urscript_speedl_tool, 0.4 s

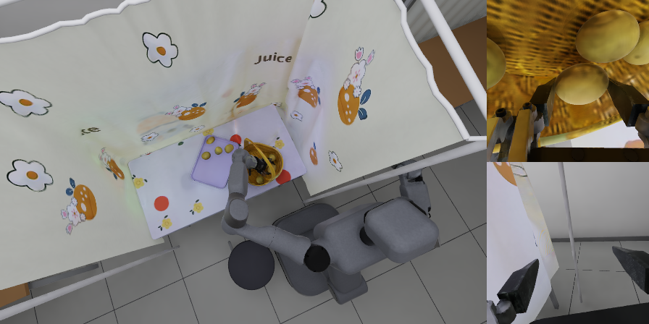R 598 1236 460, -61 26 75, 78 0 63, 88. L 151 1426 298, 60 80 -2, 38 -27 89, 57. Camera 1470, -1 97 23, 100 1 0

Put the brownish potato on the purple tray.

speedl(in_tool([0.000, 0.000, 0.000, 0.00, 0.00, 0.00]), a=5) # right
rq_move(0) # right
speedl(in_tool([0.055, -0.060, -0.236, -0.38, 0.19, -0.60]), a=5) # left
rq_move(210) # left
